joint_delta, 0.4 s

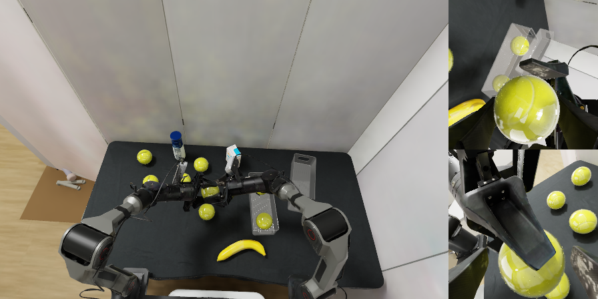R joints 27 107 -66 83 55 -91, 297 43 199, -3 92 -40, 87 -17 -46, 91. L joints -20 90 -44 -88 42 9, 298 46 196, 28 -82 -50, 49 -32 81, 64. Camera -91 0 1060, 55 0 -83, 4 -100 2

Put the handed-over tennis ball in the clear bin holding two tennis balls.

R499502498498505503458 L500500500500501500485
